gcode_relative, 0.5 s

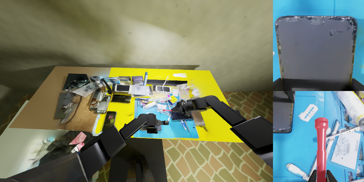R 393 -249 96, 1 66 -75, 100 -2 0, 10. L 301 -95 28, -1 -18 -98, -100 2 1, 73. Base. Camera 218 24 677, 50 0 -87, 0 -100 1

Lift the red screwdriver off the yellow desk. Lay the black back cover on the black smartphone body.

T1 G91 G1 X-1.5 Y-1.0 Z-0.4 A0.0 B0.2 C-0.1 S3.5
T2 G91 G1 X0.1 Y2.2 Z-1.1 A0.1 B-0.1 C0.2 S68.6
